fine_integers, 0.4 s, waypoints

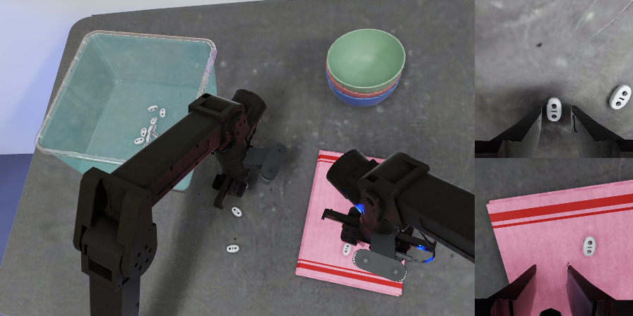R 254 -101 56, 0 0 -100, 33 94 0, 25. L 389 141 15, 0 1 -100, -94 34 0, 25. Camera 2 -7 844, 47 17 -87, 7 -99 -15
25449,-10106,5567,-5307,-30924,38,2506,38855,14095,1534,-18069,25618,116,2472

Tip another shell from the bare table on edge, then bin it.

25451,-10102,5572,-5325,-30913,64,2626,38758,13936,1140,-18132,25706,41,0
